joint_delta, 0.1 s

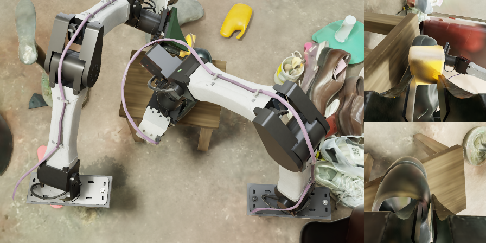R joints 53 107 74 -42 -22 -106, 223 64 352, -15 41 -90, 35 87 34, 13. L joints -15 139 101 -37 66 -14, 392 7 348, -14 -91 -39, -10 -38 92, 30. Camera -115 -15 1292, 30 2 -95, 5 -100 0

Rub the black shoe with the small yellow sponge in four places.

R499498500500503499487 L502507494492480506488
